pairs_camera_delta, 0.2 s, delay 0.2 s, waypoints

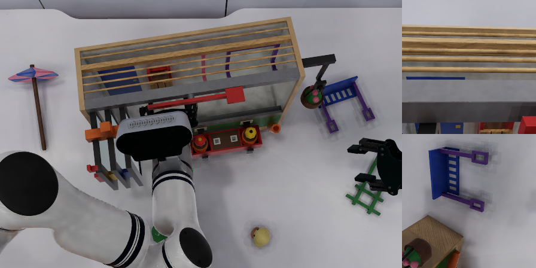R 272 51 770, -59 -7 81, 32 90 31, 48. L -56 -55 779, -9 -62 78, 99 -15 -1, 53. Camera 868, 0 -30 -96

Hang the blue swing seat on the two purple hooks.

R: position x=+6 y=-13 z=+11 rotation rx=+5.6 ry=+3.6 rz=-6.9 grip=-5 | L: position x=+10 y=+14 z=-14 rotation rx=-3.6 ry=+3.8 rz=+0.9 grip=+1
